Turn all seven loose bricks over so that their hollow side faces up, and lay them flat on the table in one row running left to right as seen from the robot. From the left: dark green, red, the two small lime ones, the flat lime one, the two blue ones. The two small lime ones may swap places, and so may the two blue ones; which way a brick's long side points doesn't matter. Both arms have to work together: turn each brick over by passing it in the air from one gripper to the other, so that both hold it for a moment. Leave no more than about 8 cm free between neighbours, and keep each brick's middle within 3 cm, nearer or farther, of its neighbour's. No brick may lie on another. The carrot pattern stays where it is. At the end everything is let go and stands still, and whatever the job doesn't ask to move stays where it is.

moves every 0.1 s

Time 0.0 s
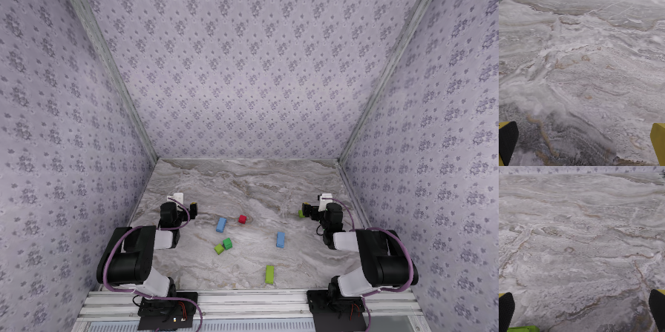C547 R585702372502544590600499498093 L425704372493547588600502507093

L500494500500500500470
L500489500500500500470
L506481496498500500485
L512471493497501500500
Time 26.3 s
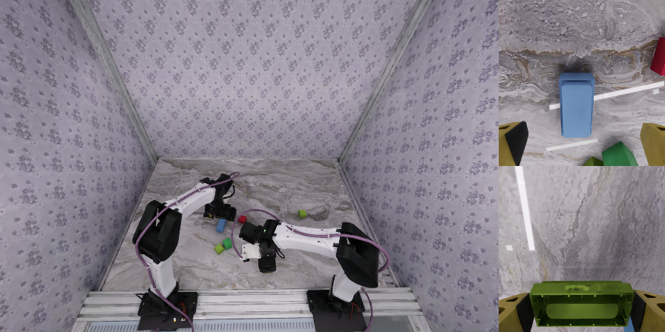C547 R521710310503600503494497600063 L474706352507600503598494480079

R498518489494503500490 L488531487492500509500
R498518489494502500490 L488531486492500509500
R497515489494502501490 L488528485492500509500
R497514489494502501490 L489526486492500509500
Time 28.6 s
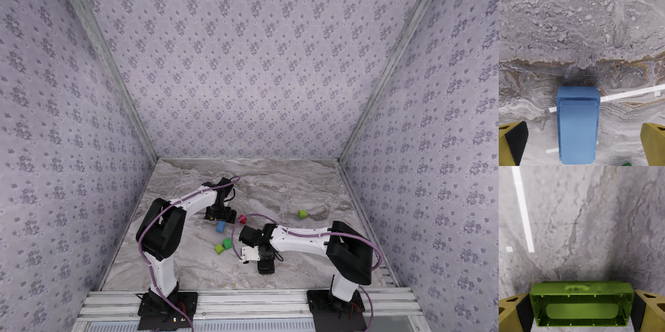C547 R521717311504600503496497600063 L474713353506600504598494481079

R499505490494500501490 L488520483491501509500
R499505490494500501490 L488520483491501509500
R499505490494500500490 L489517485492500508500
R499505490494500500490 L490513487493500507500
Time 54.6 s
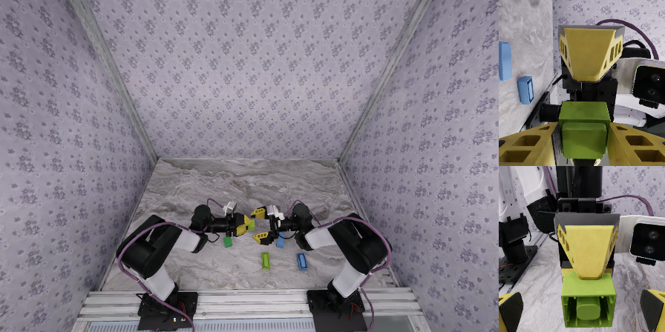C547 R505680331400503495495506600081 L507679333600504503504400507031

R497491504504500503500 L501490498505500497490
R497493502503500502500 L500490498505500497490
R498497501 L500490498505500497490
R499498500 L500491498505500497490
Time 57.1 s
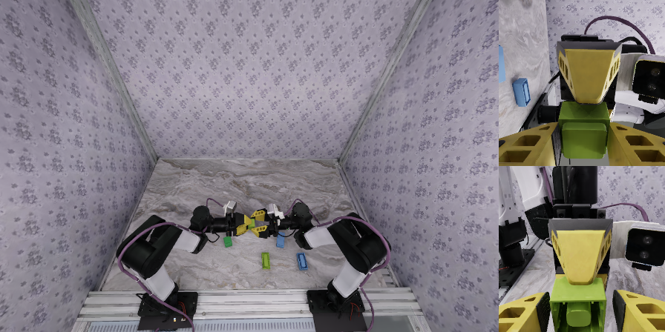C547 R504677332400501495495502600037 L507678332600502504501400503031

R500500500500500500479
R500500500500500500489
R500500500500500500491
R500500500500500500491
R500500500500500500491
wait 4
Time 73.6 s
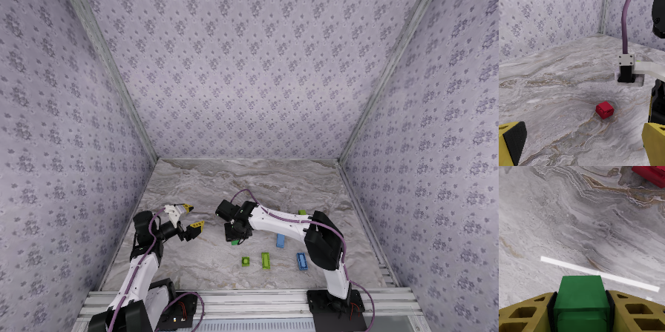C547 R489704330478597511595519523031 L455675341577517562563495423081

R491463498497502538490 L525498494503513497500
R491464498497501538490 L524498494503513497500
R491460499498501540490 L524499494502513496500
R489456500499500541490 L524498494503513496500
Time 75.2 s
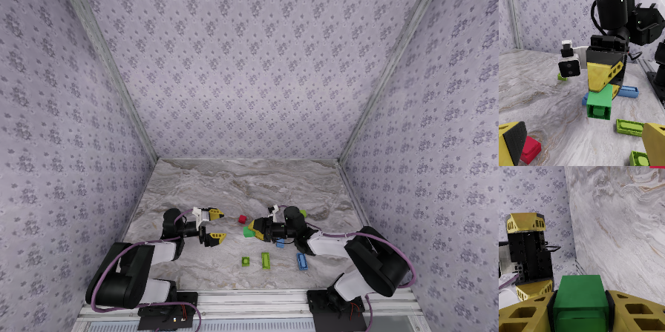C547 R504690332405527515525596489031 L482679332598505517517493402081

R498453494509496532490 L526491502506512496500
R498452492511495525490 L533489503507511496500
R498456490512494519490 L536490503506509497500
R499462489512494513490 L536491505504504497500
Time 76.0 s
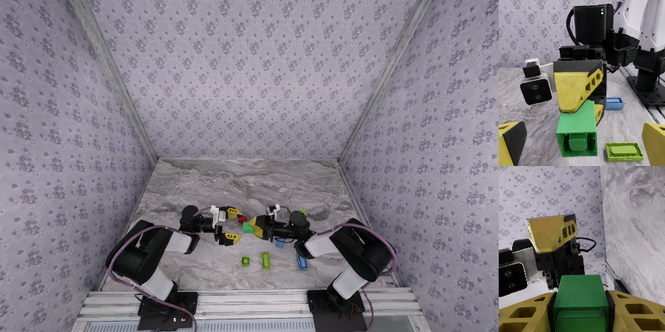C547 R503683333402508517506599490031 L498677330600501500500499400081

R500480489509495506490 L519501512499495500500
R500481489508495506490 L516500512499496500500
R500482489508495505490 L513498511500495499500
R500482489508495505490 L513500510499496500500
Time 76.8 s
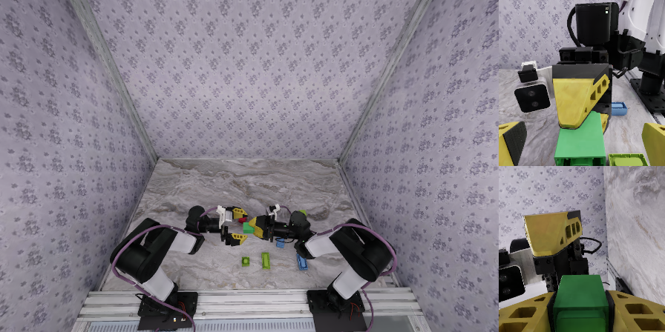C547 R503682332401506515505600492031 L504677330600501501501499400081

R500484492507496505490 L511501508498497500500
R500486495506498504490 L509501509499497500500
R500490497505499503490 L507502510499497500500
R501491498504499502490 L507502510499497500500
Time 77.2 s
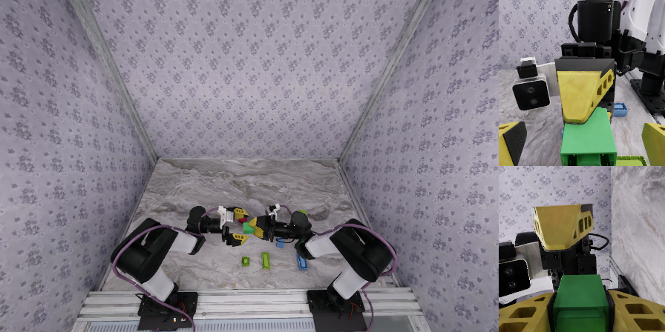C547 R503680331401504514503600495031 L504677330600501501501499400081

R501492498503499502490 L507501509499497500500
R500492498503499502490 L507500509499497500500
R501493499503500502490 L507500509499497500500
R501493499503500502490 L507500509499497500500
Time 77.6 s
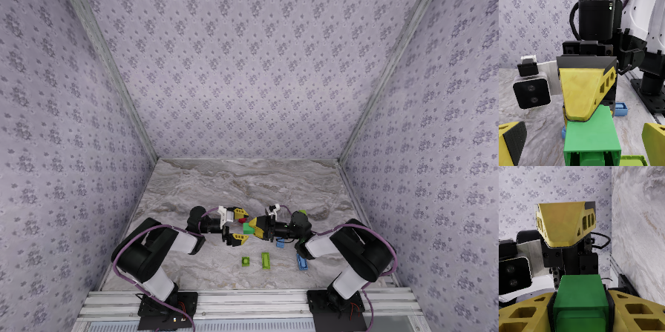C547 R503680331401503513503600495031 L504677330600501501501499400081

R501493499503500502490 L507500509499497500500
R501493499503500502490 L507500508
R500493499 L505501507
R500494499 L503502505
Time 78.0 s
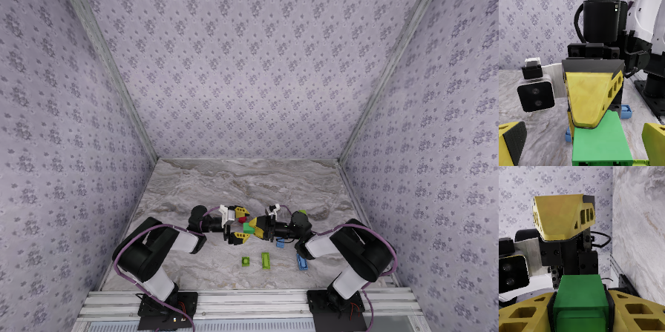C547 R503679331401503513502600495031 L506677331600501503503500400081

R500494499 L502502504
R501494499 L502502503
R501494499 L502502503
R500494499 L502502502
R500494499 L502502502
R500494499 L502502502
R501494499 L502502502
R500494499 L502502502
R500495499 L502501502
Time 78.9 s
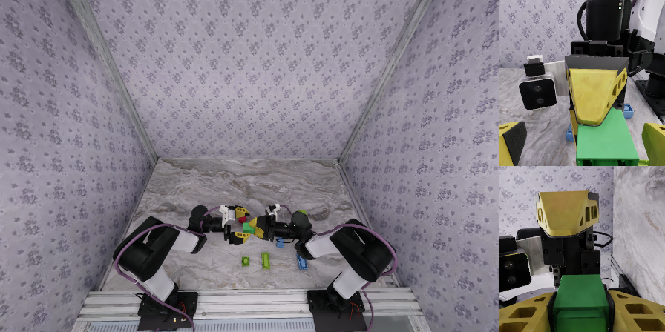C547 R503679331401503513502600496031 L506677332600501504504499400081

R500495499
R501495500
R501495500
R500495500
R500494499 L499500497500500500493
R500493499 L497500494500500500493
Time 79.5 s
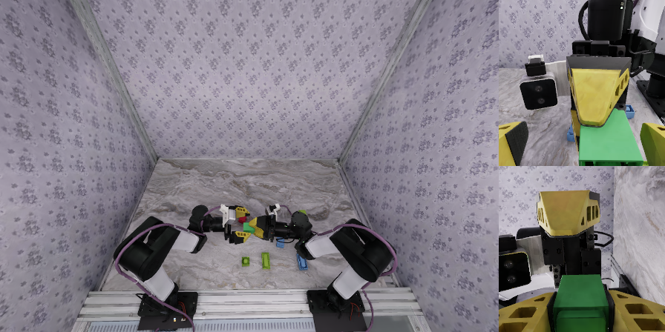C547 R503679331401502513502600496031 L506677332600501504504499400077

R500492499 L497500493500500500486
R500492500 L495501491500500500486
R500493500 L494501488499500500486
R500495500 L494500488500500500486
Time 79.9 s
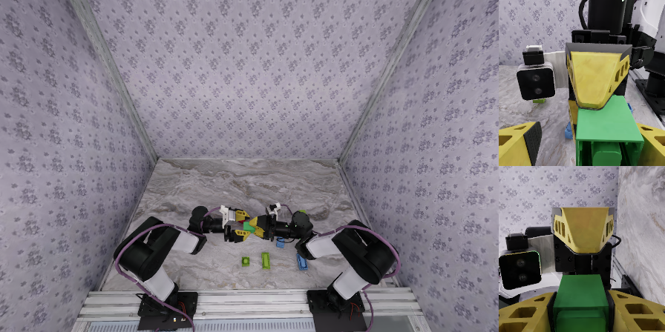C547 R503677330401501513500600498031 L506678331600502504504497400057

R500496500 L495497489501500499486
L496494491502500499486
L496495493502500499486
L495494495502499499486
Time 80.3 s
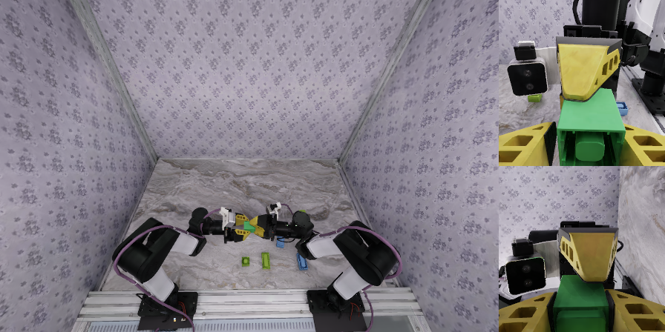C547 R503676331401501514500600498031 L506678329600502502503497400036

L495495496502499499486
L495495496502499499487
L495495496501499499493
L494495497502499499493
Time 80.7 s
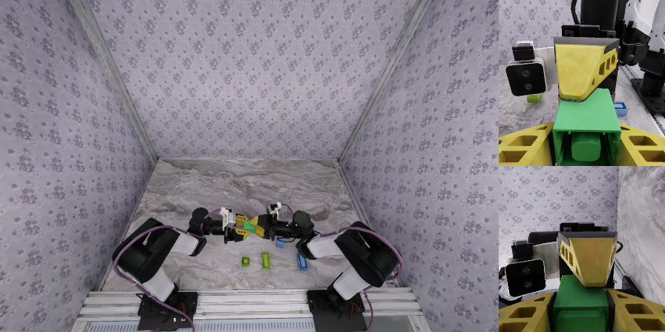C547 R504676331401501514501600498031 L506678329600502502502497400034

L494495497502499499493
L495495496
L495495496
L494495497
L494495497
L495495497
L495495496
L494495496
L494495497
L495495497
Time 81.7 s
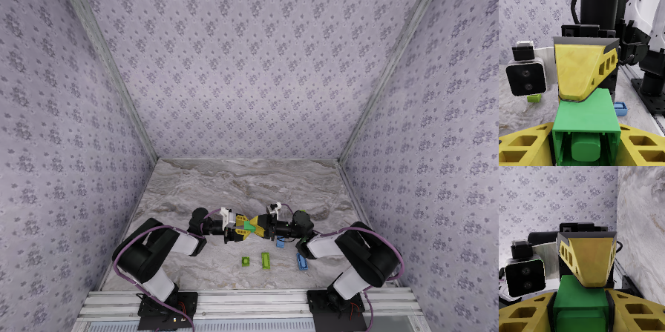C547 R503676331401501514501600497031 L506678329600502502503497400034

L495495496
L495495496
L495495496
L495495497
L495495497
L495496497
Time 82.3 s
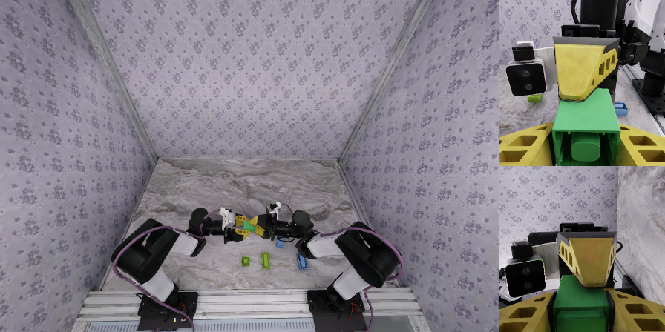C547 R503676331401501513501600497031 L506678329600502503503497400034

L496496496
L496496496
L496496496
L496496497
L496496497
L496496497
R501500502 L497496498
L497496498
L497496498
L497496498
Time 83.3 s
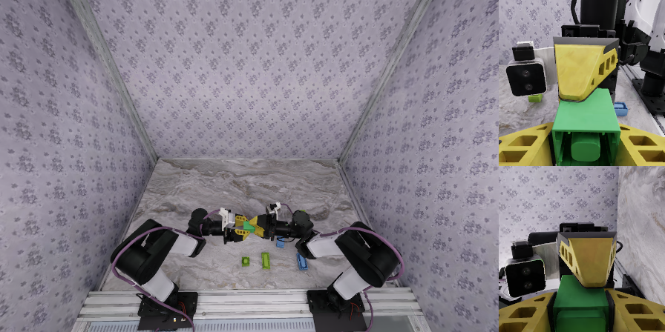C547 R503676331401501513501600497031 L506678329600502504504497400034

R501500501500501500540 L497496498501500499488
R501500501500500500540 L497496498
R501501501500500500540 L498497498501501499491
R501500501500500500521 L498500499500501500491
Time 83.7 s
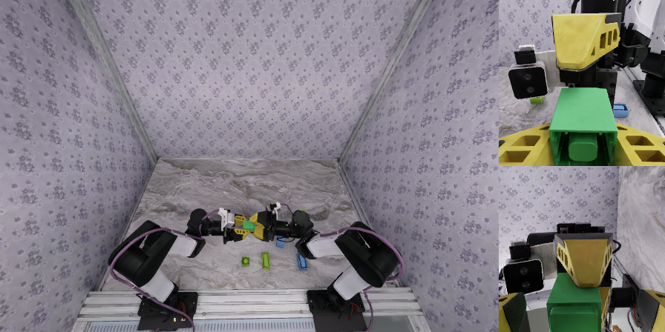C547 R503676330401501513501600497077 L505677329600502504504498400031

R500500501500500500513 L499500499500501500491
hold
hold
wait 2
R504501500 L496500498
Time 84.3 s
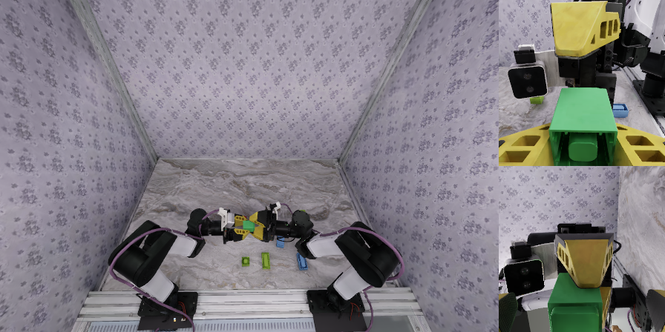C547 R503676331401501513501600497089 L505677329600502504504498400031

R509501500 L493500499
R514503501499501496500 L487502497500500504490
R517504501499501492500 L483504495500501508490
R516508499497501485500 L478508492499501516490
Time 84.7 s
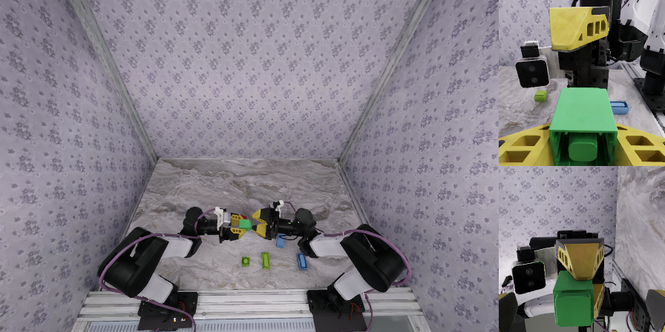C547 R506674333401503516503600499089 L501675329600504506506501400031

R514514499495501478500 L476516490497502523490
R508522502492502473500 L475523488494502528490
R506530504490503470500 L473530484492503531490
R503540506488504468500 L467537478490502534490
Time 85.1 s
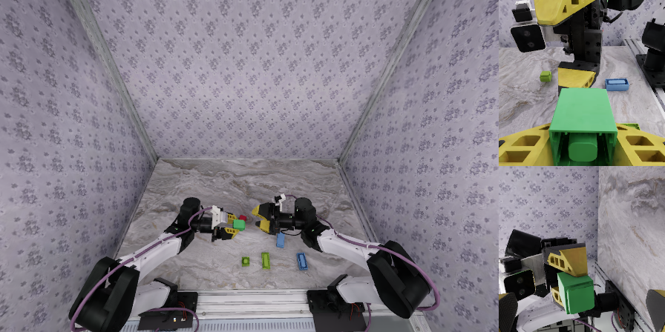C547 R507671335403518517518598500089 L495675328598520507506504400031

R502545507487506467500 L462537473491502536490
R500544506488506467500 L458535470492502537490
R499545506489506467500 L457534467493503536490
R501546507489506466500 L458532466492504535490
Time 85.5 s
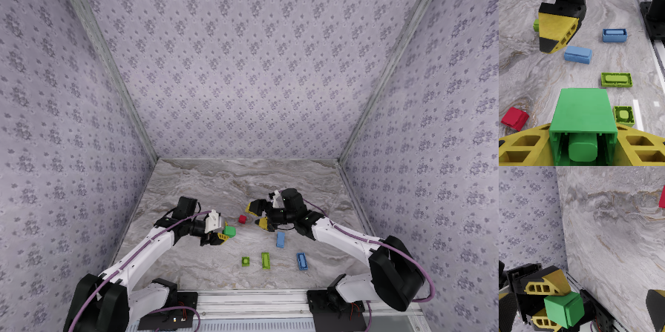C547 R504678341414546521546589492089 L484683323585552507507502400031

R503543507490506466500 L459530466492504534490
R504540507491507467500 L460525470494504532490
R505539506491507467500 L460521472495503531490
R506539505491507466500 L460519473495503531490
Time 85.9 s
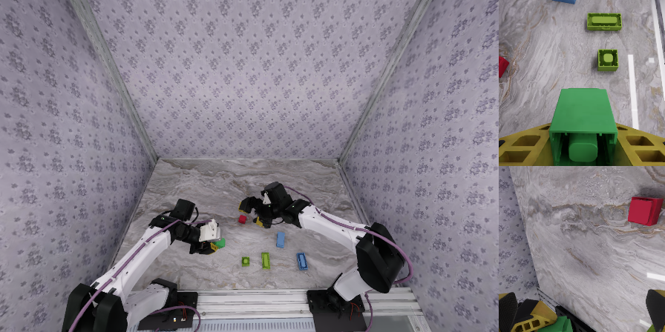C547 R500684345430568522566573485089 L473690317566575504505501400031

R507538506491506466500 L460518475495502531490
R509536505491506466500 L460516476495502531490
R511536504491506466500 L460516475495502531490
R512536502491506465500 L463513476495503532490
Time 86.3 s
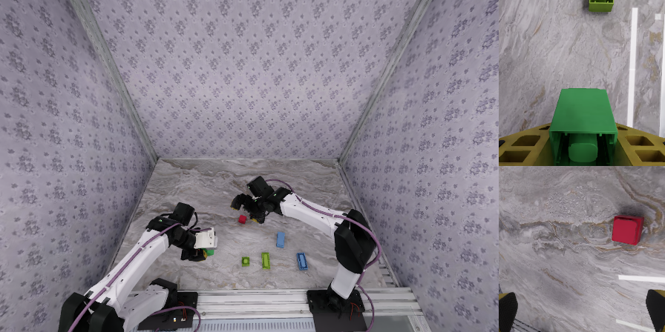C547 R495689351450584522581554479089 L462696311542591503506501400031

R514536500490507464500 L465512478495503532490
R516534498490507464500 L468514481495502532490
R519532497490508464500 L470516484496500532490
R524533494490509463500 L474521486496498528490
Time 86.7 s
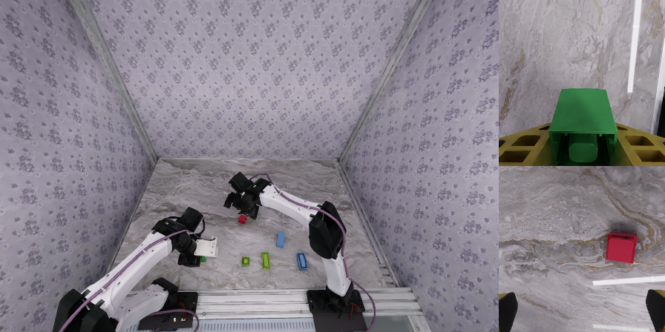C547 R491695356472594521591532475089 L456699308517599502501502400031

R526535493489509463500 L475527487495497525490
R529540490489508465500 L479531489494497519490
R532542489490508468500 L486530494496498512490
R535541487491506474500 L492526498498499507490
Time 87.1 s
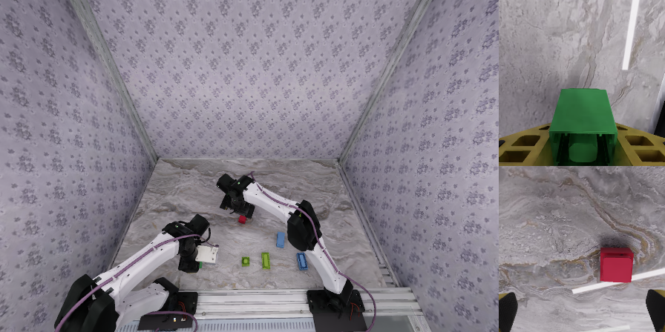C547 R490704359494598518595511470089 L451708305502600498504498400031

R532535487493505480500 L495522499499500505490
R528526488495504485500 L497516499499500504490
R525525489495503487500 L497513498499501504490
R524527489495503488500 L497511497498501504490
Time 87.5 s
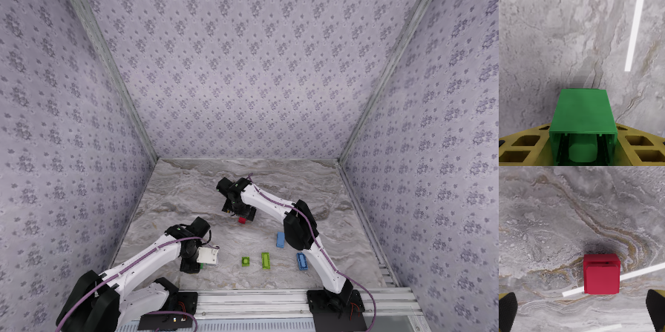C547 R493707358500599516595505469089 L451712305502600500505500400031

R521526492496503490500 L496511495497501504490
R520525492496503490500 L496510495497501504490
R520523493496503490500 L495509494497501504490
R519523493496503490500 L495508494496501504490
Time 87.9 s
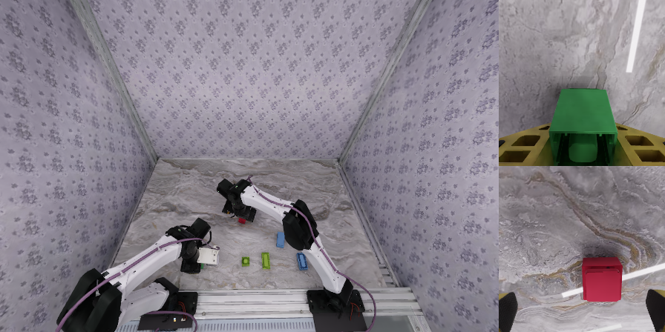C547 R493710358500599516595505469089 L452714306503600501505500400031

R520525492496503490500 L495508494496501505490
R521527491495503489500 L495507494496501505490
R521527490495503489500 L495506493496501505490
R520524491495502489500 L494505493496502504490
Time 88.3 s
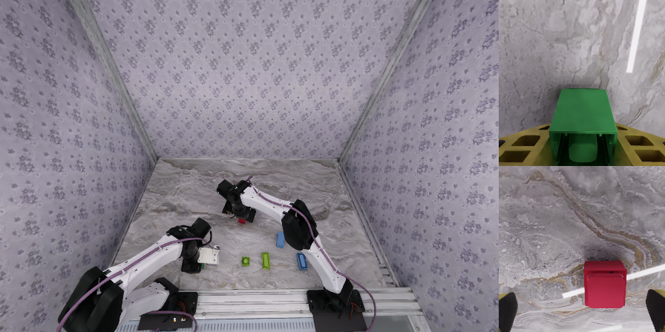C547 R492712358499599516595506469089 L452714306503600501505500400031

R521522490495502489500 L494505492496502505490
R521521490495502489500 L494505492496502505490
R521520490495502489500 L494505492496502505490
R521520489495502489500 L494505492496502505490
R521520489495502489500 L494505492496502505490
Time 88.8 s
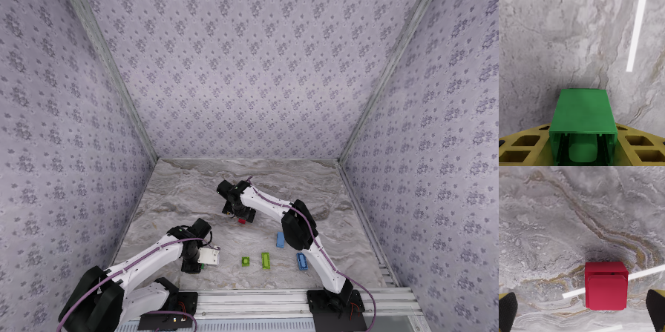C547 R492712359499599516595506469089 L452715306502600500505500400031

R521520489495502489500 L495504493496501504490
R521520490495502489500 L495503494497501503490
R521520489495502489500 L495503494497501503490
R520518490496502490500 L495503494497501503490
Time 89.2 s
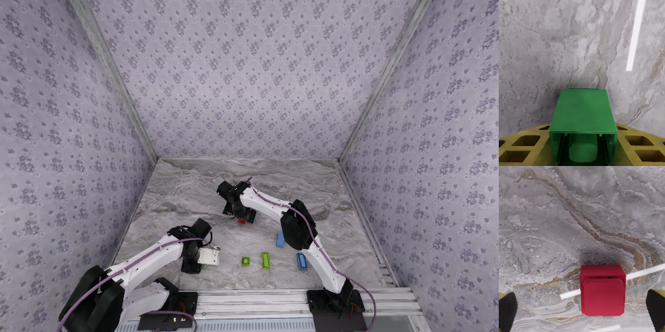C547 R493714358501599516595504469089 L452715306502600500505500400031

R518514490496502491500 L495503494497501503490
R517512492497502492500 L495503494497501503490
R515510493497502493500 L495503494497501503490
R515510493497502493500 L495503494497501503490
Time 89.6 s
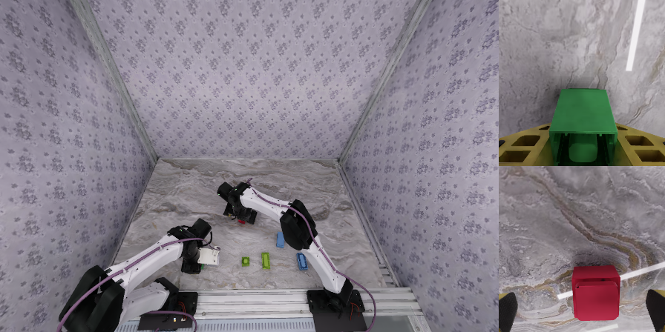C547 R494715358503599515595502469089 L452715306502600500505500400031

R514509493497502493500 L496503494497501503490
R514509493497502493500 L496503494497501503490
R514509493497502493500 L496503494497501503490
R514509493497502493500 L496502494497500503490
R514509493497502493500 L496502494497500503490
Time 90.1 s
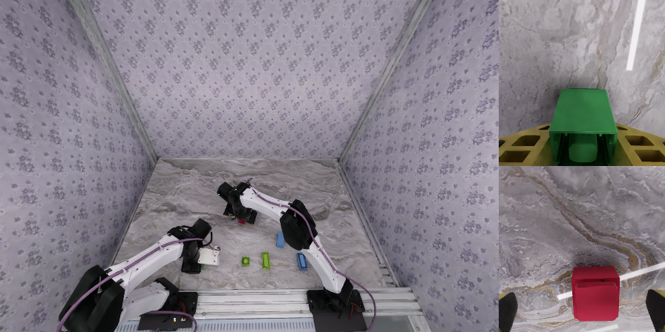C547 R494715358503599515595502468089 L452715306501600500504500400031

R513509493497502493500 L496502494497500503490
R512508492497502494500 L496502494497500503490
R510506494497501496500 L496502494497500503490
R508503495498501497500 L496502494497500502490
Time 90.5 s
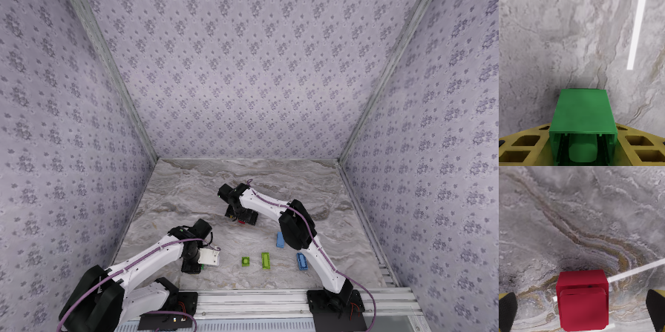C547 R496717357507599514594498467089 L452715306501600500504500400031

R506501496498501498500 L496502494497500502490
R505500496 L496503494496500502490
R504500497 L496503494497500502490
R504500496499500498460 L496500494497500502540
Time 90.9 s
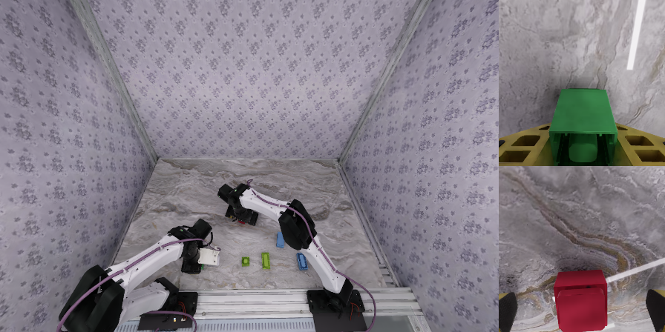C547 R496717357507599514594498467080 L452715306501600500504500400038

R504500496499500498460 L496498494497500502540
R504500497499500498460 L496497495497500502536
R505500497498501498471 L498496497498500501513
R505500497498501498481 L499493498498500501507
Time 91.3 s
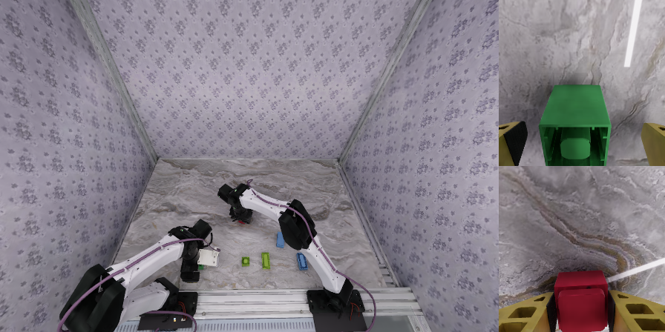C547 R497717357507599514594498467031 L451715304499600498504498400081

R504500497498500498491 L499490499
R504500496498500498491 L502481500499500497500
R504500496498500498491 L505472503500499494500
R504500496 L510466507501500487500
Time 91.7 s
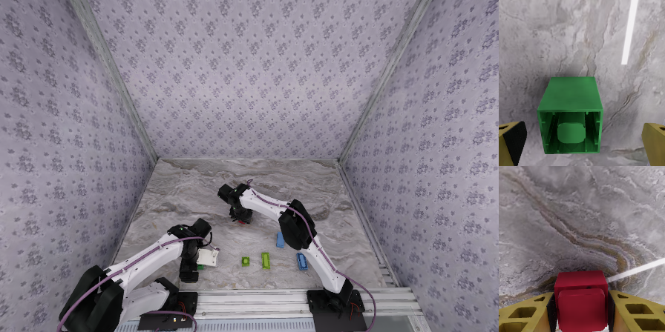C547 R497717357507599514594498467031 L450712304499600497504497400081

R504500496 L513464507502500482500
R504494496 L517467506501501479500
R503489495 L521469504500502477500
R501480494500500503490 L526472507500503476500
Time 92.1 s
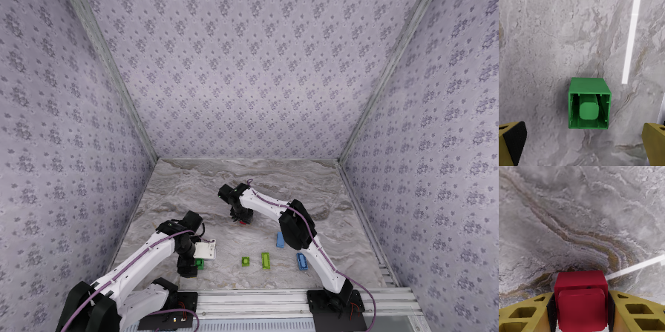C547 R498716356509599512594495467031 L453705307515599499506498400081

R498472494501499508490 L529474509501503474500
R497466493503498516490 L532474511502503474500
R493455492505496524490 L533473513503502473500
R486450494507495532490 L534472517504502473500
